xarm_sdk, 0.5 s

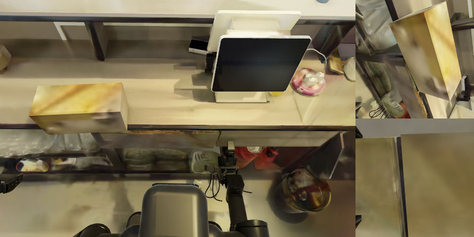R 528 -301 -173, 92 0 40, -40 -1 92, 95. L 260 534 191, 70 -41 -59, -49 -87 2, 105. Camera -2 2 958, 51 -3 -86, -1 -100 2
right.set_servo_cartesian([528.0, -301.4, -173.2, 66.7, -0.2, 90.3])
right.set_gripper_position(772)
left.set_servo_cartesian([260.3, 534.0, 191.0, 178.2, -53.7, -27.9])
left.set_gripper_position(850)

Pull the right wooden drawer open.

right.set_servo_cartesian([460.0, -302.9, -168.8, 66.2, -0.2, 90.2])
right.set_gripper_position(768)
